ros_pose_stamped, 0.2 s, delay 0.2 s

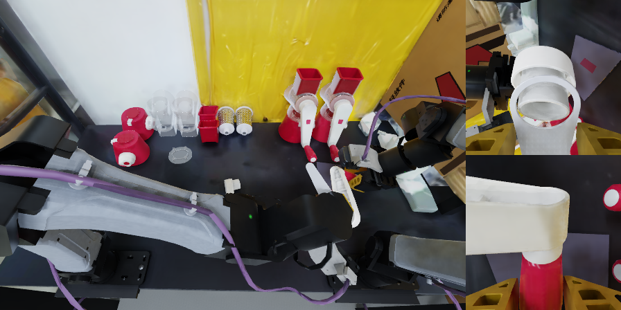R 200 -290 100, 16 45 -88, 99 -7 15, 26. L 88 -189 159, 46 -77 -45, 1 51 -86, 36. Camera -82 9 553, 61 1 -79, 1 -100 0
right_pose: {position: {x: 0.1999, y: -0.2899, z: 0.0999}, orientation: {x: -0.696, y: -0.674, z: -0.222, w: 0.108}}
right_gripper: {position: 0.0264}
left_pose: {position: {x: 0.0877, y: -0.1895, z: 0.1591}, orientation: {x: -0.112, y: 0.843, z: -0.483, w: 0.210}}
left_gripper: {position: 0.0360}

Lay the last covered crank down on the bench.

right_pose: {position: {x: 0.2003, y: -0.2911, z: 0.1000}, orientation: {x: -0.697, y: -0.674, z: -0.221, w: 0.105}}
right_gripper: {position: 0.0000}
left_pose: {position: {x: 0.0949, y: -0.1916, z: 0.1603}, orientation: {x: -0.117, y: 0.842, z: -0.482, w: 0.213}}
left_gripper: {position: 0.0287}
